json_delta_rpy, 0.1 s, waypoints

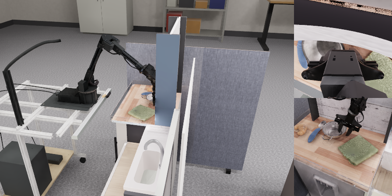R 352 21 26, -7 33 -94, 18 -92 -34, 28. Camera 567 -1086 660, -20 86 -48, 97 23 0

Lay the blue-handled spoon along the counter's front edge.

{"arm": {"position": {"x": -12.1, "y": 7.3, "z": 40.0}, "rotation": {"roll": 0.4, "pitch": 0.5, "yaw": -0.6}}}
